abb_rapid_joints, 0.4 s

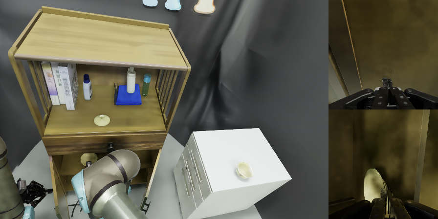R joints 124 10 74 -228 -114 -73, 580 119 -350, 84 8 -54, -54 -5 -84, 4. L joints 98 0 110 -216 -142 -110, 438 292 -324, 28 -76 -59, -94 -35 1, 0. Camera -2 2 711, 67 -28 -68, -19 -96 20
T_ROB_R: MoveAbsJ [123.8,9.7,73.8,-228.1,-113.8,-73.0], vmax, fine, tool0;
T_ROB_R: g_MoveTo 4.4;
T_ROB_L: MoveAbsJ [98.2,-0.2,109.8,-216.2,-142.3,-110.1], vmax, fine, tool0;
T_ROB_L: g_MoveTo 0.3;

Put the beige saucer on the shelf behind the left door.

T_ROB_R: MoveAbsJ [123.8,10.1,73.4,-228.1,-113.7,-73.0], vmax, fine, tool0;
T_ROB_R: g_MoveTo 0.0;
T_ROB_L: g_MoveTo 0.0;
